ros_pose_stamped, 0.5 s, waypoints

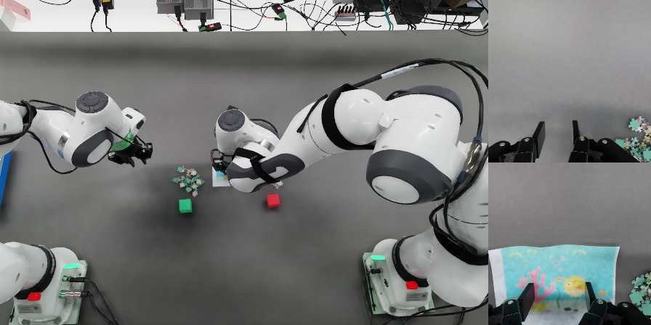R 323 -21 10, 0 -1 -100, 1 -100 1, 62. L 338 298 76, 0 0 -100, 21 -98 0, 36. Camera -80 -29 1024, 40 -3 -92, -3 -100 2
right_pose: {position: {x: 0.3231, y: -0.0212, z: 0.0097}, orientation: {x: 1.000, y: 0.003, z: 0.002, w: 0.004}}
right_gripper: {position: 0.0620}
left_pose: {position: {x: 0.3379, y: 0.2985, z: 0.0760}, orientation: {x: 0.995, y: 0.105, z: 0.000, w: 0.002}}
left_gripper: {position: 0.0360}

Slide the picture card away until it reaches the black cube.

right_pose: {position: {x: 0.3675, y: -0.0247, z: 0.0077}, orientation: {x: 1.000, y: 0.011, z: -0.002, w: 0.003}}
right_gripper: {position: 0.0622}
left_pose: {position: {x: 0.3379, y: 0.2985, z: 0.0760}, orientation: {x: 0.994, y: 0.105, z: 0.000, w: 0.002}}
left_gripper: {position: 0.0357}
